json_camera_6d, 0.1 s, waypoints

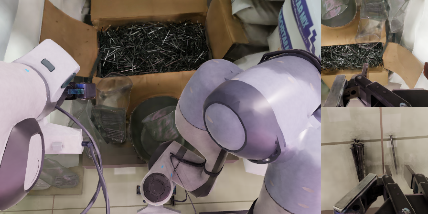R -15 307 957, -2 33 94, -100 -1 -2, 28. L -209 -37 582, -3 -9 100, -100 2 -2, 88. Camera 1030, 1 -37 -93
{"right": {"position": [-0.015, 0.307, 0.957], "rotation": [0.001, 0.943, -0.334, -1.000, -0.006, -0.019], "gripper": 0.028}, "left": {"position": [-0.209, -0.037, 0.582], "rotation": [0.017, 0.996, 0.090, -1.000, 0.020, -0.023], "gripper": 0.088}}

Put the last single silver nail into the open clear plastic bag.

{"right": {"position": [-0.017, 0.311, 0.969], "rotation": [0.000, 0.945, -0.328, -1.000, -0.005, -0.015], "gripper": 0.028}, "left": {"position": [-0.209, -0.037, 0.582], "rotation": [0.017, 0.996, 0.090, -1.000, 0.020, -0.023], "gripper": 0.088}}
